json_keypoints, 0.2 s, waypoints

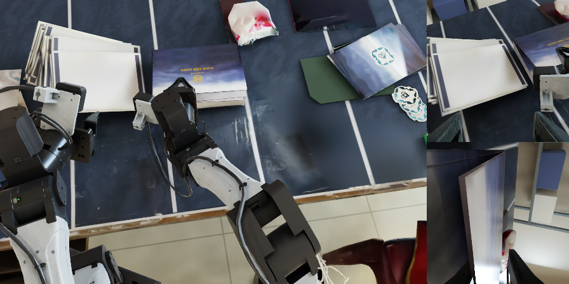R 442 237 90, 86 36 -37, 33 17 93, 21. L 247 346 237, 84 16 -52, 14 -99 -9, 56. Camera 1 9 915, 38 13 -92, 34 -94 1
{"right": {"points": [339.8, 194.2, 134.8, 435.7, 234.0, 71.3, 449.2, 241.0, 109.1]}, "left": {"points": [145.8, 326.7, 298.9, 252.0, 308.7, 233.5, 241.4, 384.1, 240.3]}}

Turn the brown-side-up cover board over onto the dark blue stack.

{"right": {"points": [346.9, 195.8, 145.9, 429.8, 228.9, 62.6, 451.8, 239.8, 101.4]}, "left": {"points": [145.8, 326.9, 298.7, 252.1, 308.6, 233.3, 241.3, 384.9, 240.2]}}
